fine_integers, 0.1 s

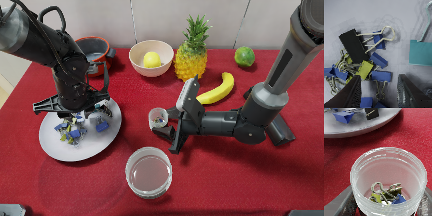R 266 -8 26, 30 85 -44, 94 -34 -1, 51. L 273 216 44, 9 27 -96, 43 -88 -21, 31. Camera -2 -22 458, 59 2 -81, 2 -100 -1
26553,-782,2580,-18339,-12848,-11391,5087,27297,21574,4370,-28184,-6201,-2089,3131

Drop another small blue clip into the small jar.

26543,-781,2581,-18329,-12868,-11408,4686,27206,21752,3214,-28152,-6398,-2024,3068
